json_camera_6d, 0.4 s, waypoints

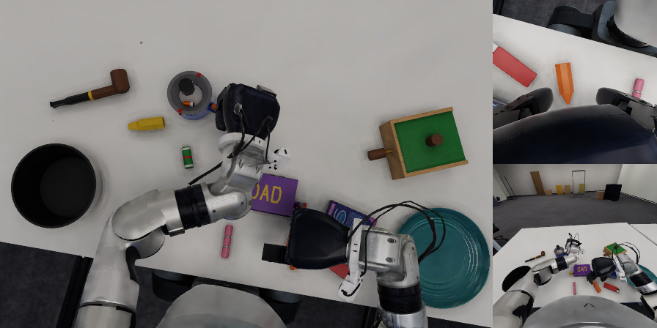R 81 147 662, -14 38 92, -99 3 -17, 45, tips -21 54 120, -23 114 120, -53 46 56. L -2 -75 701, -21 2 98, 47 -87 11, 35, tips 9 63 124, 15 114 123, 51 52 62. Camera 751, 0 -10 -99
{"right": {"position": [0.081, 0.147, 0.662], "rotation": [0.094, 0.926, -0.365, -0.985, 0.034, -0.167], "gripper": 0.045, "thumb": [-0.021, 0.054, 0.120], "index": [-0.023, 0.114, 0.120], "middle": [-0.053, 0.046, 0.056]}, "left": {"position": [-0.002, -0.075, 0.701], "rotation": [-0.857, -0.485, -0.175, 0.471, -0.875, 0.114], "gripper": 0.035, "thumb": [0.009, 0.063, 0.124], "index": [0.015, 0.114, 0.123], "middle": [0.051, 0.052, 0.062]}}

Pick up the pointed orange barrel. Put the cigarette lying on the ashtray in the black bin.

{"right": {"position": [0.083, 0.149, 0.682], "rotation": [0.145, 0.933, -0.329, -0.989, 0.125, -0.081], "gripper": 0.041, "thumb": [-0.021, 0.054, 0.120], "index": [-0.023, 0.114, 0.120], "middle": [-0.053, 0.046, 0.056]}, "left": {"position": [-0.003, -0.079, 0.696], "rotation": [-0.864, -0.473, -0.172, 0.463, -0.881, 0.100], "gripper": 0.032, "thumb": [0.009, 0.063, 0.124], "index": [0.015, 0.115, 0.123], "middle": [0.051, 0.052, 0.062]}}
